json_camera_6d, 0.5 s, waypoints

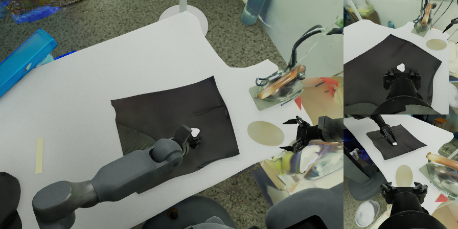R 439 85 1143, -53 14 84, 25 -92 31, 100. L 93 75 1180, 37 -18 91, 81 55 -22, 59. Camera 1159, 0 -31 -95
{"right": {"position": [0.439, 0.085, 1.143], "rotation": [-0.812, -0.373, -0.449, 0.251, -0.918, 0.308], "gripper": 0.100}, "left": {"position": [0.093, 0.075, 1.180], "rotation": [0.456, -0.817, -0.352, 0.809, 0.546, -0.220], "gripper": 0.059}}

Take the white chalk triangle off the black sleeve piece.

{"right": {"position": [0.390, 0.073, 1.108], "rotation": [-0.889, -0.010, -0.457, -0.141, -0.945, 0.296], "gripper": 0.060}, "left": {"position": [0.095, 0.075, 1.184], "rotation": [0.452, -0.820, -0.352, 0.814, 0.540, -0.214], "gripper": 0.027}}
